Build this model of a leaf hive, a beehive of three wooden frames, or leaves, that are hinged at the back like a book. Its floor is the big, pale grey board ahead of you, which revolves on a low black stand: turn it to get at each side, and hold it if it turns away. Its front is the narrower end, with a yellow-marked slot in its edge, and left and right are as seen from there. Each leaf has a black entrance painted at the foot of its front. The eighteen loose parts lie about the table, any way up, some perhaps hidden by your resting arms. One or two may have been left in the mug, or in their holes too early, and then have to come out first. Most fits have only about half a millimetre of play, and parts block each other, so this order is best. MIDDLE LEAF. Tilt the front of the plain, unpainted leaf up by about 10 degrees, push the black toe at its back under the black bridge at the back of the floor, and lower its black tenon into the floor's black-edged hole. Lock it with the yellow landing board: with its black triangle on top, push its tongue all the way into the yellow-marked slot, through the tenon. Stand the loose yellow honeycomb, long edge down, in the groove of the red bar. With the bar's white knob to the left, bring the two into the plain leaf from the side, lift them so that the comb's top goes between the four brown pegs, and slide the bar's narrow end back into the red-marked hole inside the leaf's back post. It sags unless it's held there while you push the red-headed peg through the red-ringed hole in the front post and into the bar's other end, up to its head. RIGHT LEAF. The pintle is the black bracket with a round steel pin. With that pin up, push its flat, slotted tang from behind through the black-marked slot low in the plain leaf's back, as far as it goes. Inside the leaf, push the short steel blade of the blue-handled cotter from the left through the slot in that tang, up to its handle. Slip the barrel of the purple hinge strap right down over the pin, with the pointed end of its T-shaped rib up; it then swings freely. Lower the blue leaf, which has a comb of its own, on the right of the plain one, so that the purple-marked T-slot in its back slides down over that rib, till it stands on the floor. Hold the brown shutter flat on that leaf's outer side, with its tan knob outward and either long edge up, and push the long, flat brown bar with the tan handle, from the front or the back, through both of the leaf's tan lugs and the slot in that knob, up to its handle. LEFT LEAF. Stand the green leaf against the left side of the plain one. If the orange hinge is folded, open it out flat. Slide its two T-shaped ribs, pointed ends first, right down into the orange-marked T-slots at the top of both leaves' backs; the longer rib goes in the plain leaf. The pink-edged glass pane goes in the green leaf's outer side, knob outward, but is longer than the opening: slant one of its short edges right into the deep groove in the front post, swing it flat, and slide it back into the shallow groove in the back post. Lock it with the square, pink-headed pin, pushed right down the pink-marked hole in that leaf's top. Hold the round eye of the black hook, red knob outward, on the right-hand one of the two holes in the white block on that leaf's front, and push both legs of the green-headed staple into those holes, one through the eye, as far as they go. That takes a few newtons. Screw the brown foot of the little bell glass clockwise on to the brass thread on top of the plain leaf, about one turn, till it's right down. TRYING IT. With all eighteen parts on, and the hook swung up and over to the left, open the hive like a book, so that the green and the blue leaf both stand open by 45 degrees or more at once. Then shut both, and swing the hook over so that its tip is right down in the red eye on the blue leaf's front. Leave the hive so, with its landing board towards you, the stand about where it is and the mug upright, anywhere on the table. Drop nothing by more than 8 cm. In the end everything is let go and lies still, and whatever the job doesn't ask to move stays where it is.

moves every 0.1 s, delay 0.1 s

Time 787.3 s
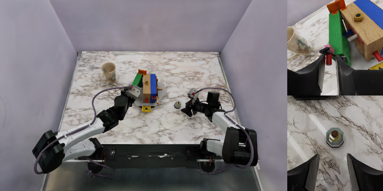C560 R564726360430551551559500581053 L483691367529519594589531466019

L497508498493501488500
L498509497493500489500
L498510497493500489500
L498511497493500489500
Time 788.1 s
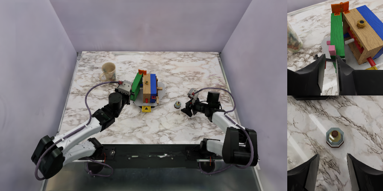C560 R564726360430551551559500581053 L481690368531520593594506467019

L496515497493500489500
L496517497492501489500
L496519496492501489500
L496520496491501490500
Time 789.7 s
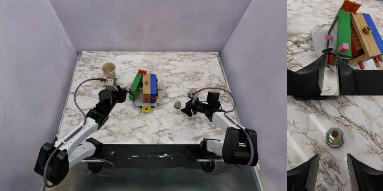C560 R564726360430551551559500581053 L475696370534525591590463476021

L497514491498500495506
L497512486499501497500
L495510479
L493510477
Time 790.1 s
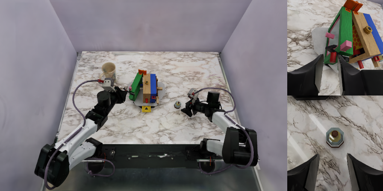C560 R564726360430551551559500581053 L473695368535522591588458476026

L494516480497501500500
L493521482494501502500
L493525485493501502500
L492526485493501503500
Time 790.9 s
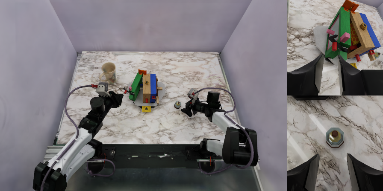C560 R564726360430551551559500581053 L469693362535520591587457476026

L495524490495502503500
L498523492495502503500
L500523493495502503500
L500522495495502503500
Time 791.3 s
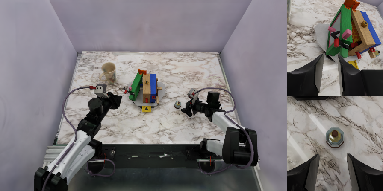C560 R564726360430551551559500581053 L467694360535521591587456476026

L500521496496501503500
L500520496496501503500
L500517497497501503500
L500510498
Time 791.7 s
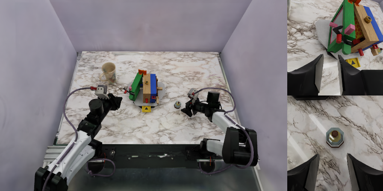C560 R564726360430551551559500581053 L467698359535525590587457477026

L500504500
hold
hold
hold
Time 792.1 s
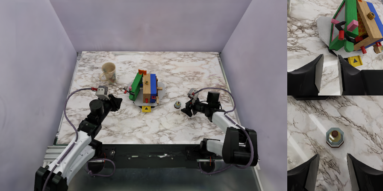C560 R564726360430551551559500581053 L467699359536525590588458477026

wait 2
R499501502
R497502504
R495503506
R495504507
R494505508500502500500
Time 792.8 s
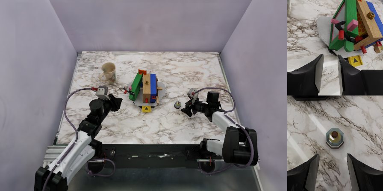C560 R563727361430550550558500581053 L467699359536525590588458477026

R495505510
R495505510501503500500
R496506509
R496506508
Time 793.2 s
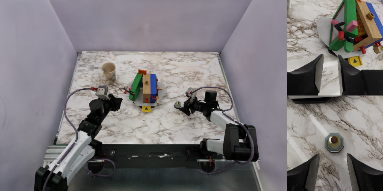C560 R561727363430550551559499581053 L467699359536525590588458477026

R495507507
R494508506
R494509506
R494509506
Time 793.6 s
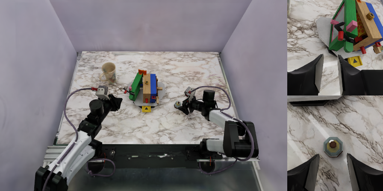C560 R560728365430550552559499581053 L467699359536525590588458476026

R494508507
R494508507
R494508507
R495507507
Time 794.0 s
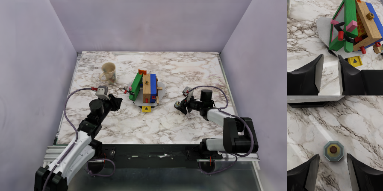C560 R558730366430550551559500581053 L467699359536525590588458476026

R495506507
R495506507
R495505507
R497504506
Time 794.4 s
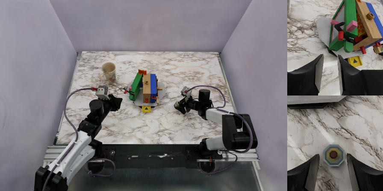C560 R556732367430550551559500581053 L467699359536525590588458476026

R499502505
R500501504
R500501503
R500502502
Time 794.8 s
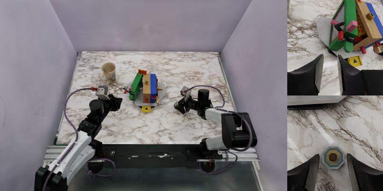C560 R556732368431550552560499580053 L467699359536525590588458476026

R500502501
hold
hold
hold
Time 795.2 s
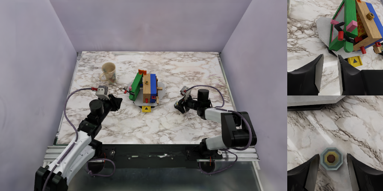C560 R556732369432550553561499580053 L467699359536525590588458476026

hold
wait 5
R500500500500500500460
R500500500500500500460
R500500499500500500460
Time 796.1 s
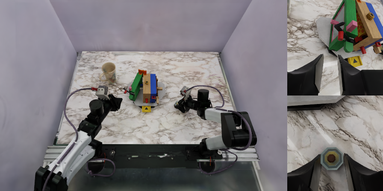C560 R556732368432550553561499580038 L467699359536525590588458476026

R500500500500500500463
R500500500500500500463
R500500500500500500463
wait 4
R500493499
R500485499
R498472503501499501490
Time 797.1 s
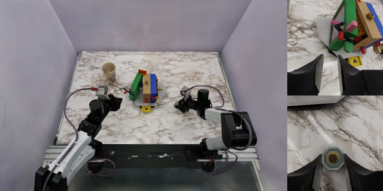C560 R556732368432551552561500580038 L467699359536525590588458476026

R496460507
R489444521507497503490
R482433531510495504490
R476429533510493505490
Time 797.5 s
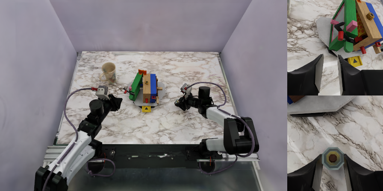C560 R554721371430548553559497580038 L467699359536525590588458476026

R473429530510491505490
R469430526508489505490
R466434522506487505490
R459441519502484503490
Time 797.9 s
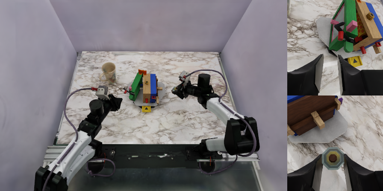C560 R546702382425540552553490584038 L467699359536525590588458476026

R454444516500482501490
R452456510498481499490
R454466504496480497490
R458475499495481497490
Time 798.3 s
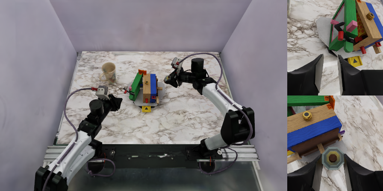C560 R531687388417540539538490592038 L467699359536525590588458476026

R458481496495481496490
R457484493495480496490
R462486491495482496490
R464488488495482496490
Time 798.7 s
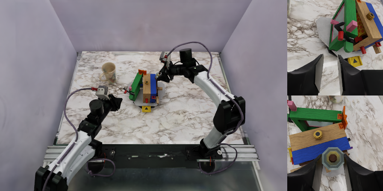C560 R517684389414546522522493597038 L467699359536525590588458476026

R468491486495483497490
R473490486496485498490
R476491485497486499490
R481491485497488499490
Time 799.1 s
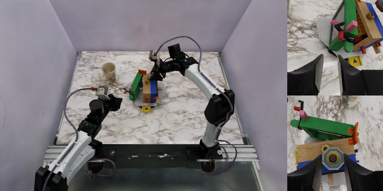C560 R508685387415551509509497600038 L467699359536525590588458476026

R483489486498489500490
R488488489499492501490
R494492491499494502490
R498494493500496503490
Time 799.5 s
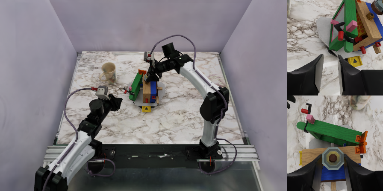C560 R504686385416554503503500600038 L467699359536525590588458476026

R498495496500496504490
R498498496500496504490
R498499497501496504490
R498501497501497504490
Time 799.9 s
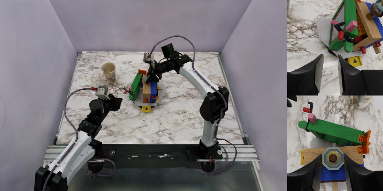C560 R504687384416554502503501600038 L467699359536525590588458476026

R498497498502497504490
R497493499502497504490
R498490498502497504490
R498490498502497504490
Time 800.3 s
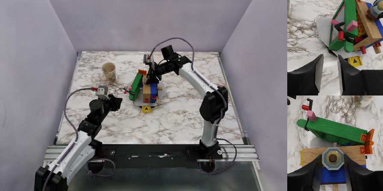C560 R504689384416554501502501600038 L467699359536525590588458476026

R498489498502497504490
R498490498502497504490
R499490498502497503490
R499491499502498503490
R500492499
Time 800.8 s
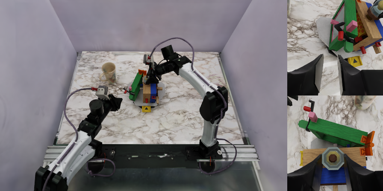C560 R503689384415552500500501600038 L467699359536525590588458476026

R500493500
R501494500
R501494500
R501495500
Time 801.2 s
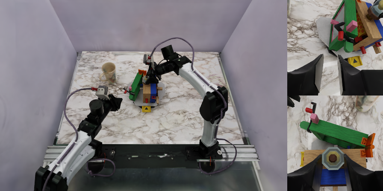C560 R503688383414551499499500600038 L467699359536525590588458476026

R501495500
R501495500
R501495500
R500496500
R500498500
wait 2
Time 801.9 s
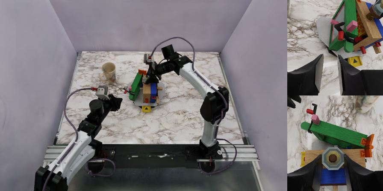C560 R503687383414551499499499600038 L467699359536525590588458476026

hold
R501502502
R501503503
R502505503
R502507504
R502507504
R502507503
R502507502
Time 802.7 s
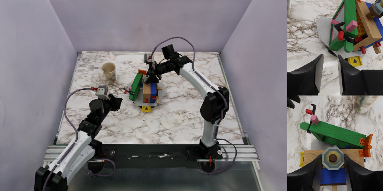C560 R503687384413550500499498600038 L467699359536525590588458476026

R502508502
R502508502
R501507501
R500507500
R500507500
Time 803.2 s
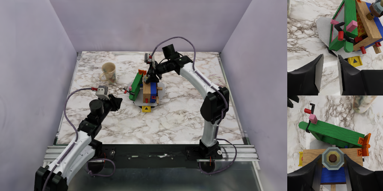C560 R504687385413550501499498600038 L467699359536525590588458476026

R500507499
R499506500
R499505500
R499504500
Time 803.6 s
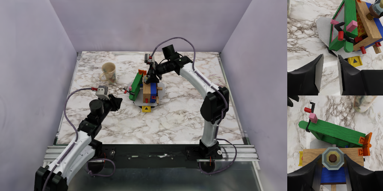C560 R504687384414550500499498600038 L467699359536525590588458476026

R499503500
R499504500
R499503500
R499503500
R499503500
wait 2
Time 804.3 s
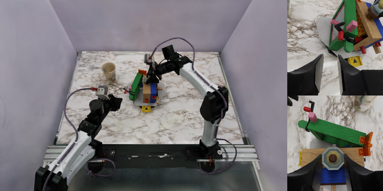C560 R504688384414551500499499600038 L467699359536525590588458476026

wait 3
R500499499
R499499498499500501490
R499500498
hold
R500498499
R500497499
